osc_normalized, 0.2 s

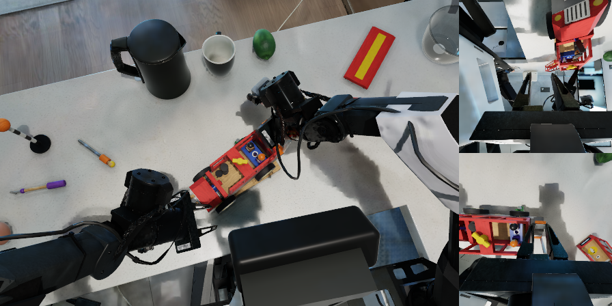R 400 -83 144, 37 19 -91, 49 -87 2, 19. L 215 84 183, 5 -68 -74, 100 7 1, 35. Camera 169 52 816, 26 -5 -96, -18 -98 0

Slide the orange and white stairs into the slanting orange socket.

[0.006, -0.024, 0.000, 0.000, 0.000, 0.000, 1.00, 0.000, 0.000, 0.000, 0.000, 0.000, 0.000, 0.29]
